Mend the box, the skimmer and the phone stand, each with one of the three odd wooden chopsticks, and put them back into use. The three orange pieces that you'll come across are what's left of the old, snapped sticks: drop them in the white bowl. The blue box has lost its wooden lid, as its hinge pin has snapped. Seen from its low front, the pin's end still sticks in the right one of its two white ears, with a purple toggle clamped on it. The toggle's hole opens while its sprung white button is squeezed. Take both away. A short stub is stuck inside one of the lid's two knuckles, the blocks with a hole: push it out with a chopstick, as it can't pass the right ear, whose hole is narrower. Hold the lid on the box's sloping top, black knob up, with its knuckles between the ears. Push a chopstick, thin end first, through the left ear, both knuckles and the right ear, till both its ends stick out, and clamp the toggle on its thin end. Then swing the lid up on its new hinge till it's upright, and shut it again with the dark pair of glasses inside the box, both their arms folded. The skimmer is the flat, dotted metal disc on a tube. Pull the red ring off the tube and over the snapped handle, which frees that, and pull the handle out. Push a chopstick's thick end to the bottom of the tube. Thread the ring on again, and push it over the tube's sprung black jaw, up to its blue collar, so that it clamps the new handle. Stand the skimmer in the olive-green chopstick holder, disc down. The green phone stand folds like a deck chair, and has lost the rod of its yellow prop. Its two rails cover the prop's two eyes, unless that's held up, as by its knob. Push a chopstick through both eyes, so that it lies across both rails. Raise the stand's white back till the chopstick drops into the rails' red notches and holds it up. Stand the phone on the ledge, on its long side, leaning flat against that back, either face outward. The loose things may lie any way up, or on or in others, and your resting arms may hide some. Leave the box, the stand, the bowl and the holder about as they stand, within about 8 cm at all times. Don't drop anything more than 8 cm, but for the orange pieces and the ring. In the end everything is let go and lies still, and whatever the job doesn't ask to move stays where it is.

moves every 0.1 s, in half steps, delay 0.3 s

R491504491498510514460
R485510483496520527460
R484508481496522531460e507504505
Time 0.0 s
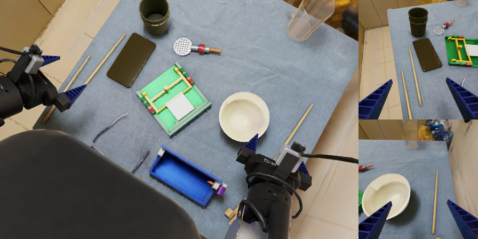C580 R561694266532558575592502460104e508651157 L434696312559558555570497428104e356614234

R484508481496522531477e524502499
R482506482495520530490
R480508483494520532500
R485506483496522531500e522504504
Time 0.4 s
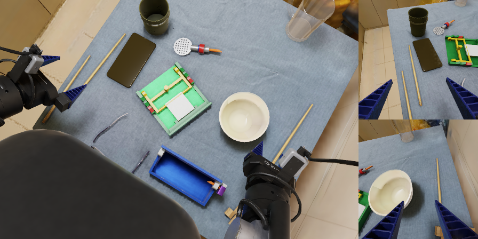C580 R558697262529567568581520446050e508652158 L434696312559558555570497428104e356614234

R486506482495522530500e532502497
R482508482495520530500
R483506484496522531500
R484508481494524532500e526500498
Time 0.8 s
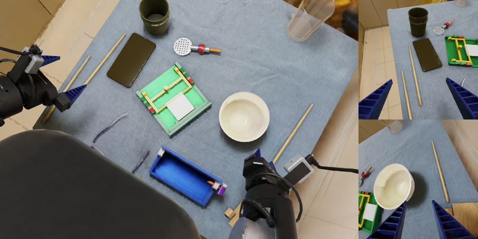C580 R553700257521577560563537431049e511653160 L434696312559558555570497428104e356614234

R486506480495524530500e537496490
R483506480494522528500
R480506479492522529500
R480504479492524529500e524498494
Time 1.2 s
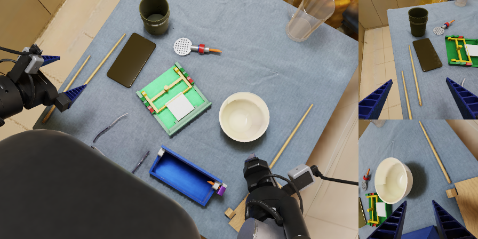C580 R548701253512583554540546420049e514654160 L434696312559558555570497428104e356614234

R482504478492526529500e533492485
R478504475491522527500
R479502477490524528500
R478500475490526528500e517496494
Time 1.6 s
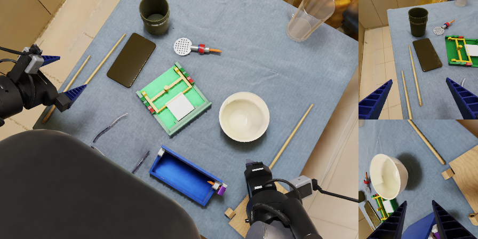C580 R544702248502588548514547413049e518653160 L434696312559558555570497428104e356614234

R477500478489526526500e526490485
R476500472488526524500
R473498473489526526500
R477496476488524524500e516490487
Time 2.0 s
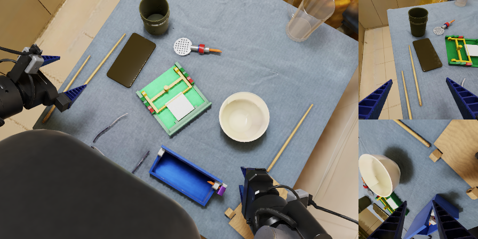C580 R539702244494591542491541409049e520653159 L434696312559558555570497428104e356614234

R481498480490520521500e529486478
R485500483492514515500
R491502487496508509500
R495500489496508506500e520486483
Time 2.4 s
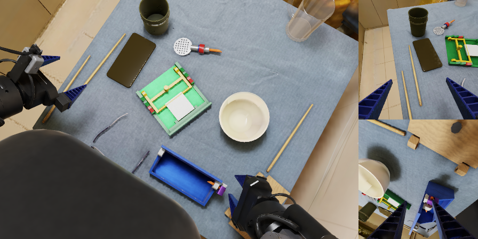C580 R534702239484592536468529410049e523651156 L434696312559558555570497428104e356614234

R493500490495510507500e526484480
R489500488494508510500
R489498492496508509500
R493500490496510509500
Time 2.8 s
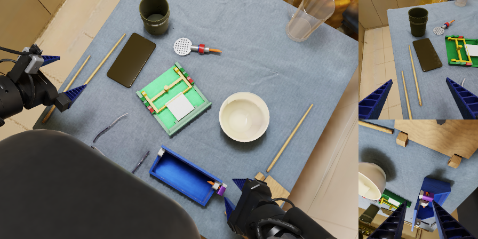C580 R532702237481592534461525411049e525650154 L434696312559558555570497428104e356614234

R493500490496508509500e515488486
R496502493496506505500e520486486
R500504496
hold
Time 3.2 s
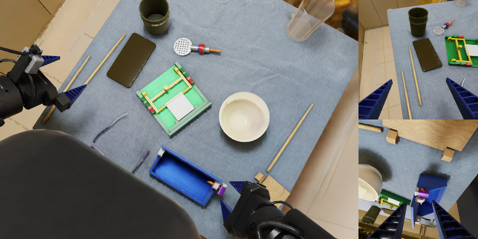C580 R530701236477592533454519413049e526648153 L434696312559558555570497428104e356614234

hold
hold
R495514503497502504500
R491524505494502505500
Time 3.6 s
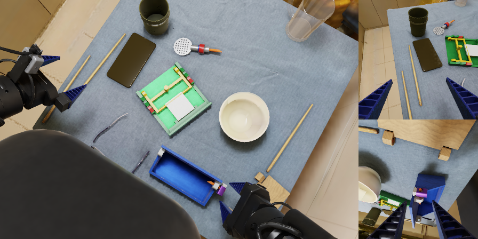C580 R530701235477592532453519414049e528648153 L434696312559558555570497428104e356614234

R493524508492502506500
R495518507493502504500e522500509
R494514505495502503500e524496503
R496510502
R497510504
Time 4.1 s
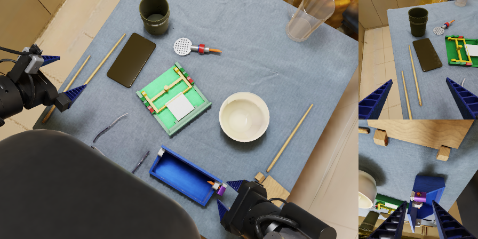C580 R529706236474592528451513414049e529649154 L434696312559558555570497428104e356614234

R498512505
R496512506
R496510506e509498500
R497506504500500500460e510496497
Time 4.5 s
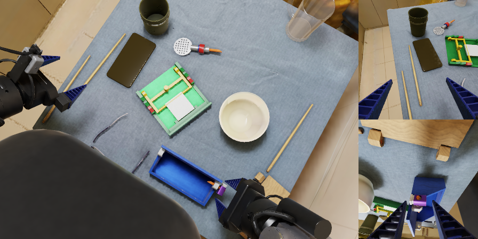C580 R528708237474593527451511414049e532648155 L434696312559558555570497428104e356614234

R500502500500500500460
R500500500500500500466
R500500500500500500473
R500500500500500500473
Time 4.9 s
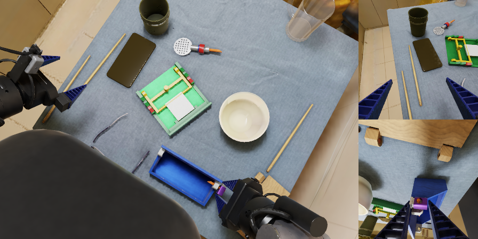C580 R528709237474593527451511414028e532648155 L434696312559558555570497428104e356614234

R500500500500500500474
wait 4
R507502496
R514502493
R512502494
R512502494
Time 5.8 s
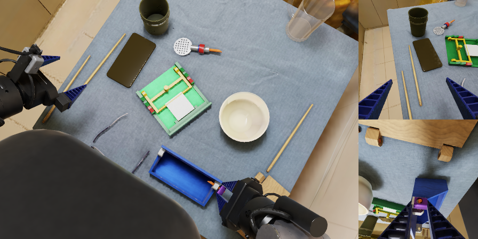C580 R528709237474593527451511414028e533648155 L434696312559558555570497428104e356614234

R512502492
R514504493
R512502494
R512502494
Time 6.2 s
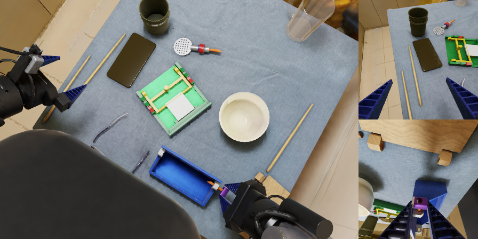C580 R530710236474593527451511414028e533647154 L434696312559558555570497428104e356614234

R512502494
R511502495
R505502497
hold
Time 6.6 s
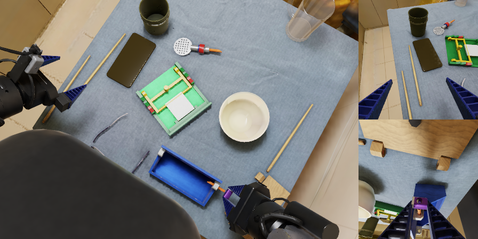C580 R533710234474593527451511414028e534647153 L434696312559558555570497428104e356614234

hold
hold
R487510475496496497490 L520500486501512502460
R472520449494490492490 L536502470500524504460
R462520443494488492490 L544500467499526503460
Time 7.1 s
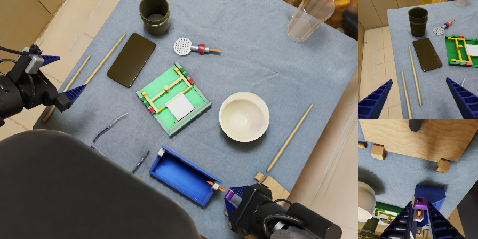C580 R533710234474593527451511414027e533646151 L434696312559558555570497428104e356613235

R463520445494488492490 L544498467501526502460
R464522442493486490490 L546500463502528504466
R464520447494488492490 L545500466502528504482
R471524461497492495490 L550500461500530504495
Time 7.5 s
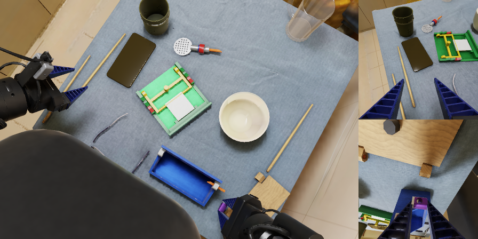C580 R528715223478595521458510410027e529643146 L441697306566560544557498418043e354611242

R478532471498494496490 L556500456500536504500
R486524482 L540498468499526503500
R494526492497498499490 L538500469499524503500
R498534501 L550502457500532504500
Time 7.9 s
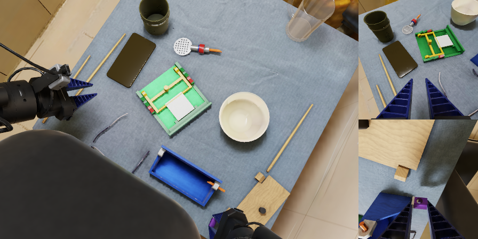C580 R522720215482597517465510407027e524639141 L451697297573562529537500407026e354610253

R496526502 L540500468501524502500
R498510501500500500514 L540500468501524502500
R501500502500500500514 L548502458501532506500
R501500502501500502512 L540498468500524504500
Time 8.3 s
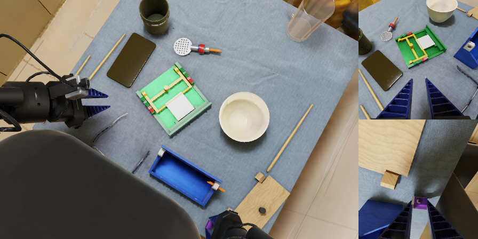C580 R521726214482597515465508407027e523640141 L459697291576564516519501402026e357610265

L540498468499524503500
Re492504502 L549502459500532504500
Re490504503 L537500472502526504500
R504480498 L539500471502526504500
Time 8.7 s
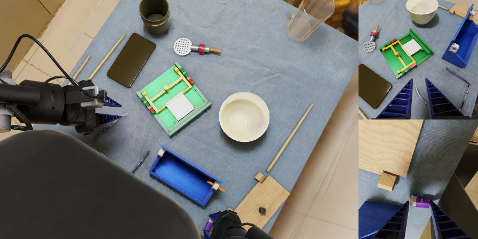C580 R521726214482597516465508407040e522640141 L469697282575567499497501400026e362613277

R505464493 L547504460500532504500
R505470497 L539498471501524502500
R504472495 L534500474502522504500
R504468495 L537502467500524504500
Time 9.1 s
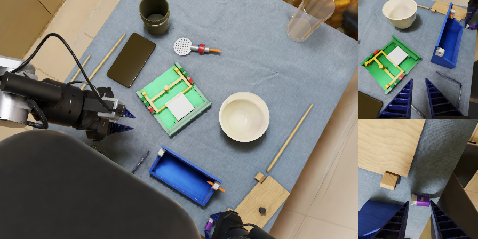C580 R522723213482597516465508407040e522639141 L477697275572568485479501402026e369616286

R504470495 L541500470499524503500
R502482499 L521502485501514502500
R502494499 L517502489501510502500
L517502485501512502500
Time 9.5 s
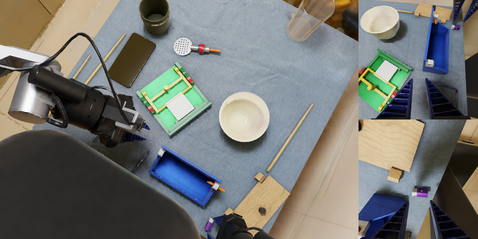C580 R523717212482597516465508407040e523638139 L484698269567570474463501407026e377620292

L520500486501512502500
L514502488499510503500
L511502490500508500500
L510502493501506502500
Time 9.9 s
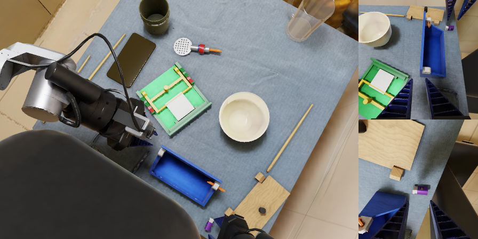C580 R523716212482597516465509407040e524637139 L488698266563571469455501411026e383623296

L508502494501506502500
L509500495500506500500
L505502493
L507500492499504503500
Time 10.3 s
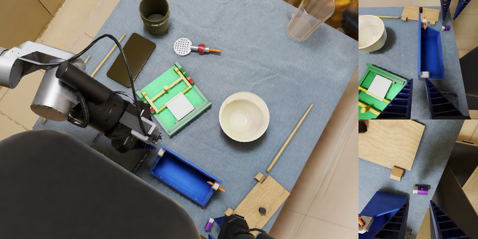C580 R523716212482597516465509407040e524637139 L490698265562571467452501413026e386624297

L504500495
hold
hold
hold
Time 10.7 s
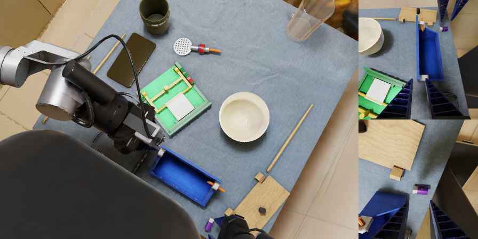C580 R523716212482597516465509407040e523637139 L491698264560572465449500414026e388625298

hold
L506510495
L513518491500502500500
L512518494
L510516497
L508512498
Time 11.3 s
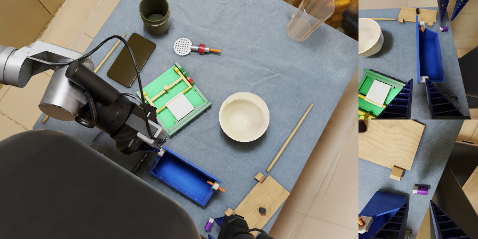C580 R523716212482597516465509407040e523637139 L493700262560572464449500414026e390627298

L505510497
L504506498
L504506498
L505508497
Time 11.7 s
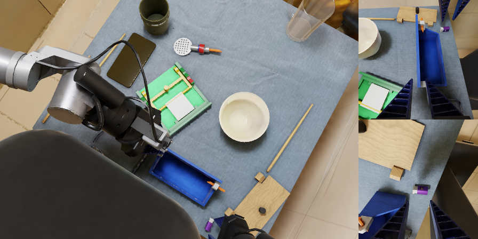C580 R523716212482597516465509407040e523637139 L494702262560572464448500414026e392630297

L505510497
L503508496
L499504498500500500474
L499502498500500500474
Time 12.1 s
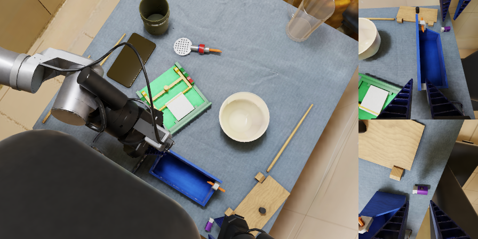C580 R523716212482597516465509407040e523637139 L495703261560572464448500414026e393631297

L500502500500500500487
L500502500500500500494
L500502500500500500494
L500502500500500500494
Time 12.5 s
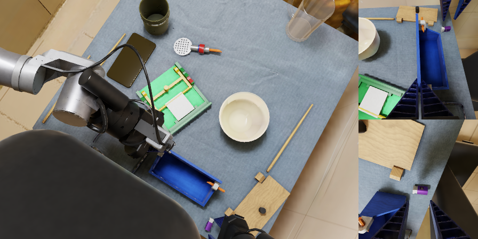C580 R523716212482597516465509407040e523637138 L496703261560572464448500415006e393631297

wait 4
R501488515514506497483
R502478530527512495483
R501472533531514495490
R502472535531512495500
R505474536530512493500
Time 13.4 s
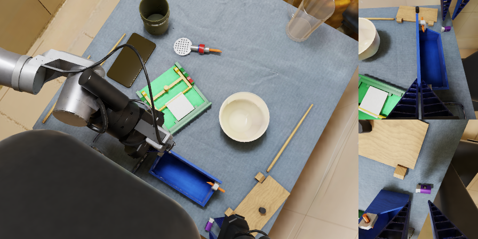C580 R524714217485595529461521410024e518633136 L496703261560572464448500415006e393631297

R506474538529514492500
R507476537526512489500
R506480533520510487500
R505484527516508487500
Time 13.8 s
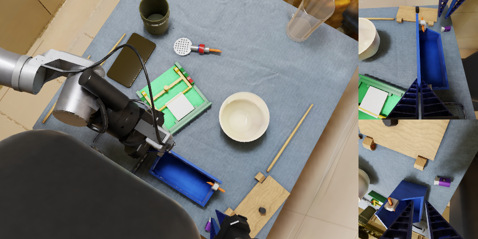C580 R525708224494586550455542421024e508628132 L496703261560572464448500415006e393631297

R503488523511506490500
R504490521509504491500
R503490519507502492500
R500492513506502495500
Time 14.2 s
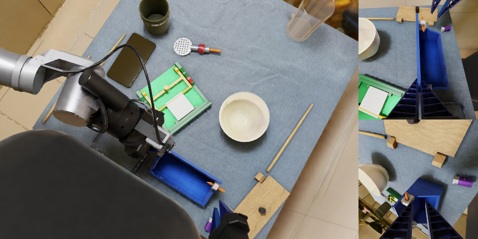C580 R526706229503582558455552428024e501625131 L496703261560572464448500415006e393631297

R501490515506504495500
R503492514505504493500
R503492514505502493500e497496499
R501494511504502495500e509496495
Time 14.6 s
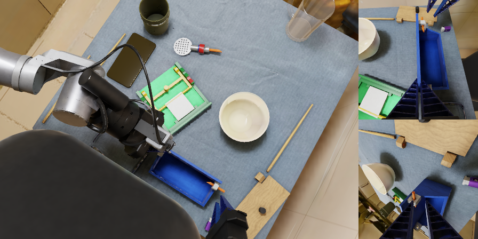C580 R527705231508579561456558431024e497625132 L496703261560572464448500415006e393631297

R499496507
R497498504
hold
hold
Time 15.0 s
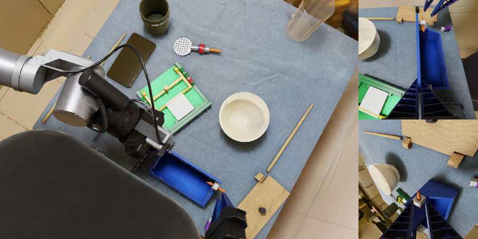C580 R528704233512577563457561433024e496625132 L496703261560572464448500415006e393631297

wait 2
R502506508
R504512512
R504514512
R503512510
R503512510
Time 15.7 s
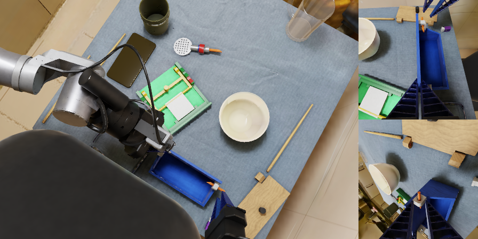C580 R528705235512577563457561434024e496626133 L496703261560572464448500415006e393631297

R502512508e517510503
R500506504e519504497
R499506507
R500508509
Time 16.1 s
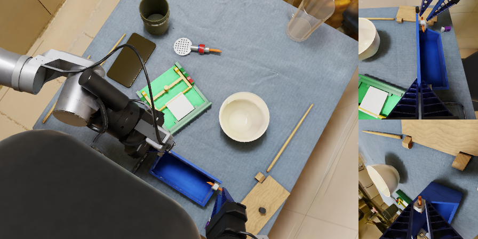C580 R529707236512577563457561434024e497629135 L496703261560572464448500415006e393631297

R501506506499498498477
R501502502499498498477
R500500500500500500490
hold
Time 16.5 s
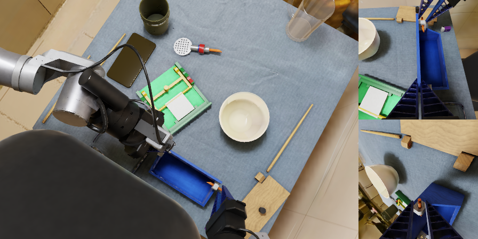C580 R529708237512577563458561433011e499630135 L496703261560572464448500415006e393631297

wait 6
R512500494
R524498485499502498497
R529500483497502495497
R528500484
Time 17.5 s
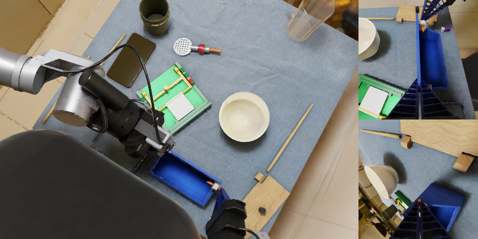C580 R529708237512577563457561433004e500630135 L496703261560572464448500415006e393631297

R523500488 L496500502
R512500494
R511500495499502498497
R512500494
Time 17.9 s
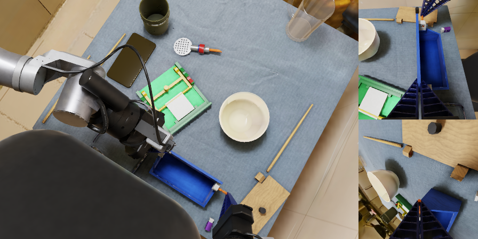C580 R534708234514577562458561433004e502628133 L496703261560571464448500415006e393631297

R512500494
R512500492499500498497
R512502492
R508502494
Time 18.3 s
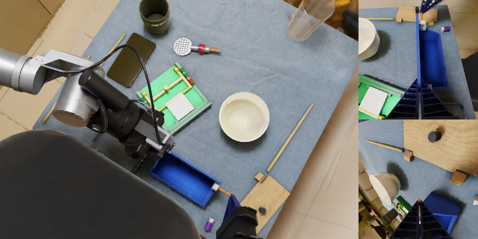C580 R536708233515577562458561433004e503628132 L496703261560572464448500415006e393631297

R504502495
hold
hold
hold
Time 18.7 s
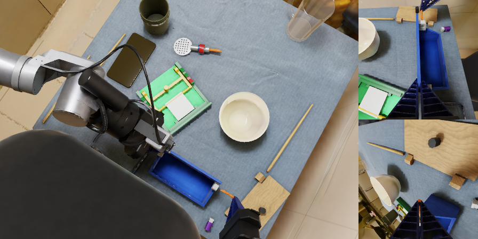C580 R537708232515577562459562433004e505629133 L495703261560572464448500415006e393631297

R511498526498500501497 L500500500500500500514
R521492554496500502497 L500500500500500500514
R528482573498498501497 L502500499500500500511
R527482574
R527484574498498501497 L504498498
R525486570
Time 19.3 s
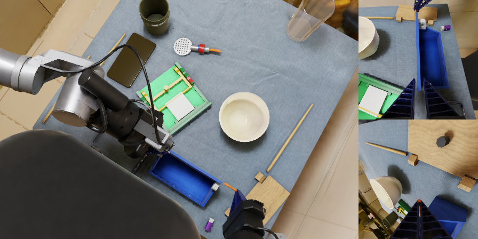C580 R540708240514580559458558431004e508636138 L495704261559572464448500414019e393631297

R527486571498498501497 L489486505
R527488570497498504497e563542567 L475472513501498497500
R527486570e566534567 L471466517
R522488570496498502497 L463478507504492495515
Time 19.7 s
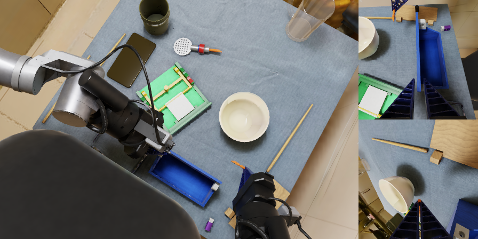C580 R546705255511581557457556429004e518648153 L493702262559572464448500414019e390629296

R516490571494496505497 L456488507510484493515
R516488571496496505497 L451494496508484494509
R504492570492496506497 L448494495510486493500
R492496572489496510497 L443496498511486490500
